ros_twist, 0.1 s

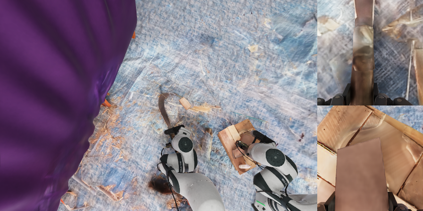R 332 -235 152, 10 -16 -98, -87 -50 -1, 73. L 539 96 34, 13 -1 -99, -12 -99 -1, 35. Camera 495 240 1258, 24 -12 -96, -43 -90 0

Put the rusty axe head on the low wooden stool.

right_twist: {linear: {x: 0.000, y: 0.000, z: 0.000}, angular: {x: 0.00, y: 0.00, z: 0.00}}
right_gripper: {position: 0.038}
left_twist: {linear: {x: -0.002, y: 0.117, z: -0.013}, angular: {x: 0.02, y: 0.06, z: 0.02}}
left_gripper: {position: 0.000}
